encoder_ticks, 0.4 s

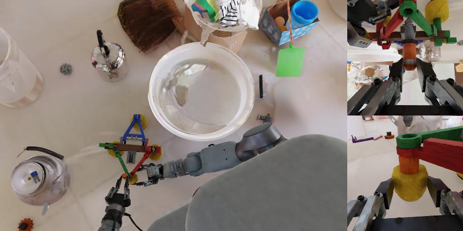R joints -41 79 -67 47 30 36 -3, 261 202 51, 25 93 -28, 97 -26 1, 50. L joints 106 -27 -2 -109 151 19 13, 259 210 198, 73 -46 -50, 53 85 1, 20. Camera 110 68 1198, 28 -14 -95, -44 -90 0
1582,2943,1280,2588,2386,2462,2018,50,3257,1736,2021,809,3761,2270,2197,20

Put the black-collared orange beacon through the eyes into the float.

1572,2938,1305,2595,2373,2456,2010,8,3241,1743,2044,813,3757,2274,2206,0
